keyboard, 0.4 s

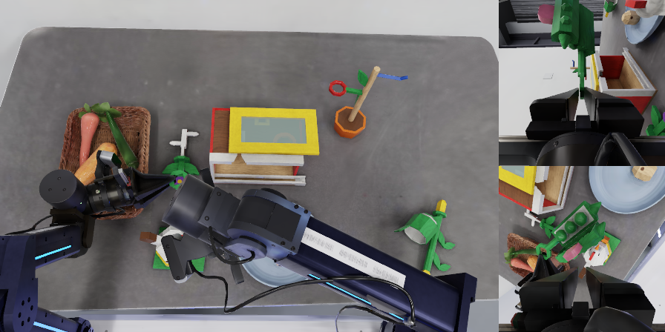R -34 607 182, -23 92 33, 31 39 -87, 10. L -130 693 290, 96 1 28, -1 100 0, 6. Camera 865, 4 90 43, 100 -4 0

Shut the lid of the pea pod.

R> a9 f8 s9 i6 l4 x10 L> x6
